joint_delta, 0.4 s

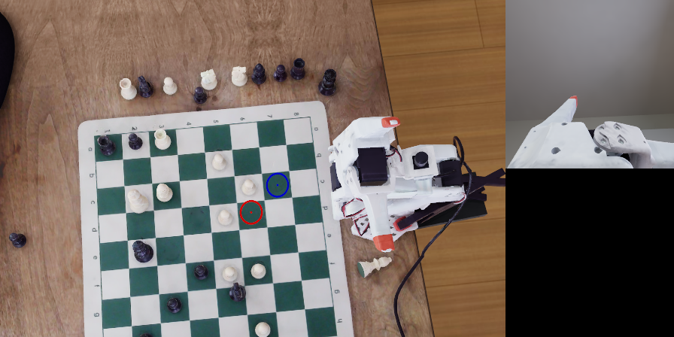R joints 6 -85 75 -92 88, 21 10 351, -21 4 98, 6 100 -3, 114. Camera 197 206 1074, -5 -26 -96, -98 19 0

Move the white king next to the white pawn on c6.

R500632364667509500
